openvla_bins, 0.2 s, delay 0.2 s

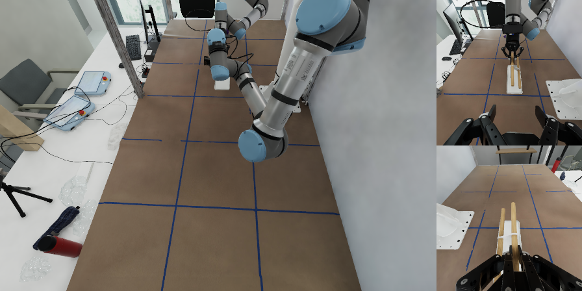R 14 -590 1388, -1 94 34, -100 -3 6, 16. L 2 -443 1137, 5 -1 100, 100 4 -5, 87. Camera 1010, -2 -57 -82

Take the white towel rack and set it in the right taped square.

129 127 146 128 128 128 0 128 128 128 128 128 128 255
